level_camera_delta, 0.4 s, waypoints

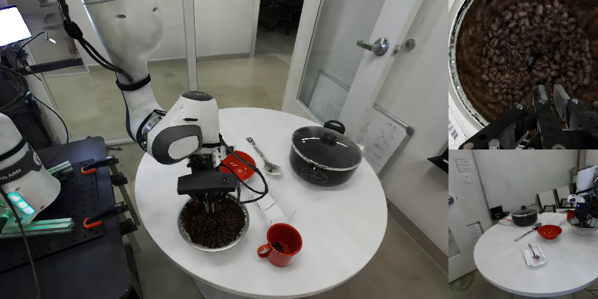R -25 585 436, 8 99 -13, -100 8 -2, 14. Camera 658, 2 64 77, 100 -3 0

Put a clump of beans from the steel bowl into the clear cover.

R496488492507544503507
